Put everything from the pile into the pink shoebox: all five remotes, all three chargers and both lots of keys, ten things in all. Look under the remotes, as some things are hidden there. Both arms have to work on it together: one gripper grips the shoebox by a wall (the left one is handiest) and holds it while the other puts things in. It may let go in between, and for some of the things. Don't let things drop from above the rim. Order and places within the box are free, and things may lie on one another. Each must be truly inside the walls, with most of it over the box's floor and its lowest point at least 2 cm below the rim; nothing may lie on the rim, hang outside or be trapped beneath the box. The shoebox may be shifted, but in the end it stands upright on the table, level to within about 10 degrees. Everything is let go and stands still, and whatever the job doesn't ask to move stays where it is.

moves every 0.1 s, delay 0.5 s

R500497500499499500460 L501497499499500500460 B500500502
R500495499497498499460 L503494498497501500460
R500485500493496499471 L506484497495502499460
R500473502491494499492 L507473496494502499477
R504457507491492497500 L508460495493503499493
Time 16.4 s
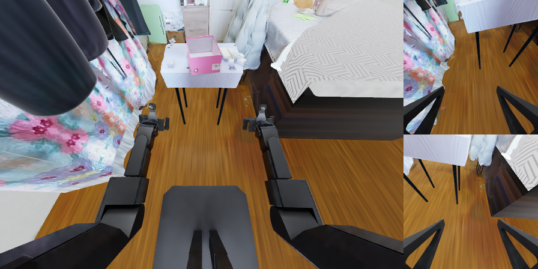C561 R575628350510552585599485498099e580605232 L438628351492554584598517499099e431604234

R502455505489490497500 L511452496491504499500
R501454505489490497500 L511444498491504500500
R500456504488490496500 L513444498491505499500
R500457504488489496500 L514447496491505499500
R500457504487490497500 L512450495491505499500
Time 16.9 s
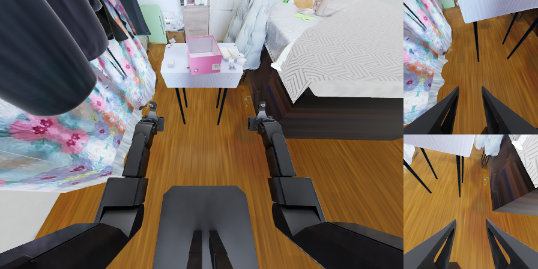C561 R574625348504566575599486506055e583604235 L440626346493567574599516495042e431604235

R502460503487491497500 L513451495491505499500
R501461504487490497500e582422544 L512452494490504500500
R508465501485490493500e595393545 L493456485484507511500e376347578
R520467497483489487500 L498457480481506508500e425353569
R512467499484489490500 L506457478481506505500e463372555
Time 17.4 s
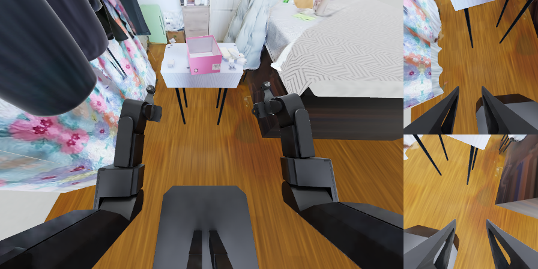C561 R572607348494584553595489529056e594594251 L446607340499585553598510485042e425598246

R502472500483490495500e517411535 L504454482484506505500e484393539
R509486500490496494500e509444518 L498468496495503505500
R519496504498502494500 L500491500
R509509496497502499500 L501507495
R506508496 L502504497
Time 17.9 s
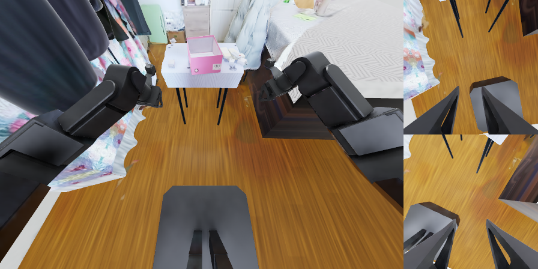C561 R570586348487595528587498549056e622559271 L454587335509595530597498477042e392558272

R505505497 L502503498
R505505497 L502503498
R505505498 L501502498
R504503499 L501501498
R503501499
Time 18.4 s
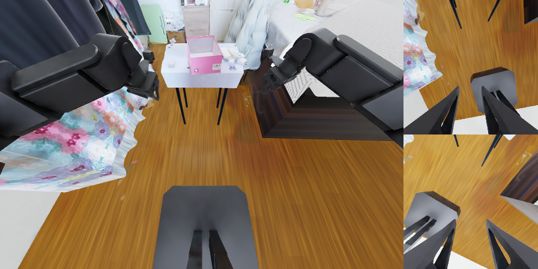C561 R569580349489598517583500555056e625539280 L454576334506597522597500475042e388534281

hold
hold
B505500500
B510500500
B515499501
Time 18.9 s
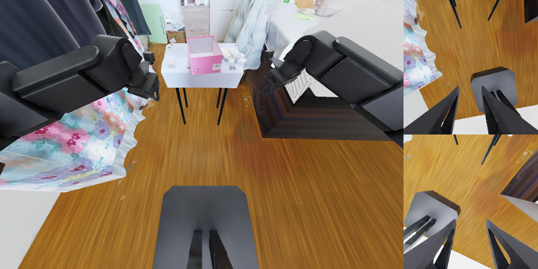C561 R570581349490598516584500554056e625539280 L454577333505597522597500474042e389534281

B519499501
B520499501
B521499501
B521498502
B520498502
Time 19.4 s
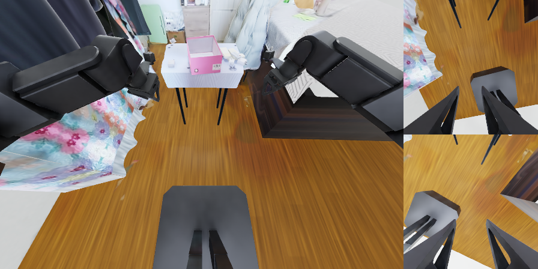C561 R570581349490598516584500554056e625539280 L454577333506598521597500474042e389534282

B520498502
B520498502
B520498501
B521498501
B521498502
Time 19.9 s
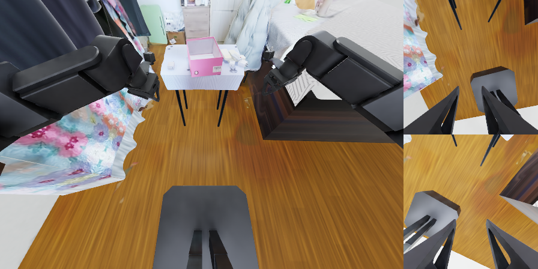C559 R572584346490598516585500553056e626542276 L456580333506598521596500472042e389537282

B521498502
B521498502
B520498502
B520497502
B520497502
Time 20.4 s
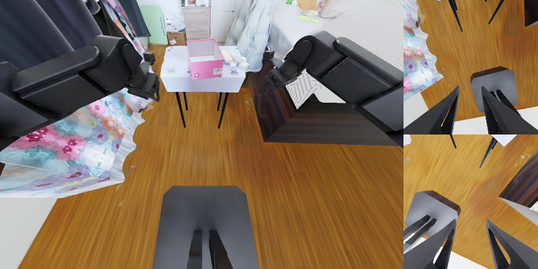C560 R570583351490598516584500554056e625541282 L453578335505598521597500474042e388535283

B520497502
B521498501
B521498501
B521498502
B521498502
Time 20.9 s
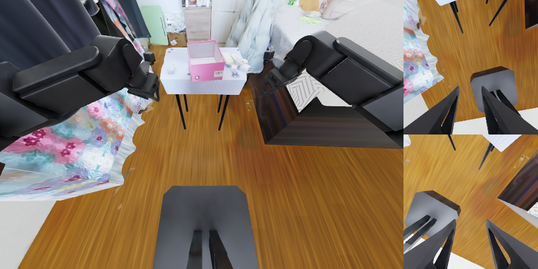C561 R571583350490598516584500554056e626542281 L455579335506598521596500474042e389536284

B520498502
B520498502
B520498501
B520497501
B521497502
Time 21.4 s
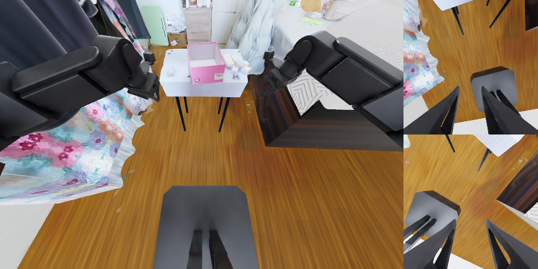C561 R571584352490598516584500554056e625542282 L454580336506598521596500474042e388537285

B521497502
B521498502
B521498502
B520498502
B520498502
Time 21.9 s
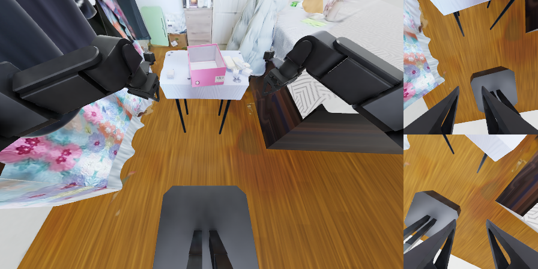C561 R570583349490598515584500555056e625541280 L454579333505598521597500475042e388536281

B520498502
B520498501
B521498501
B521498501
B521497502
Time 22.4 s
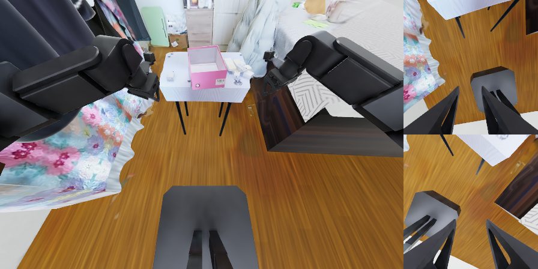C561 R569584347490598516584500554056e624542278 L453580332506598521597500474042e387537281

B521497502
B520497502
B520498502
B520498501
B520498502
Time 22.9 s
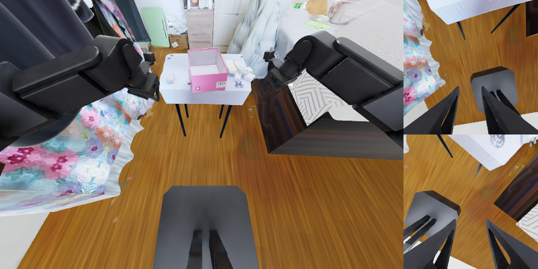C560 R569581350490598516584500554056e624539280 L453577334506598521596500474042e387534283

B521498502
B521498502
B521498501
B521498501
B520498502
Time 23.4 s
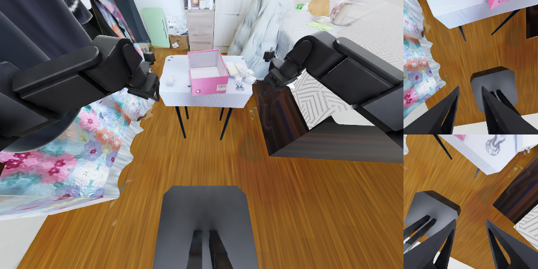C561 R569582350490598515584500555056e625540281 L453578333505598521597500475042e388535281

B520497502
B520497502
B520497502
B520498501
B521498501
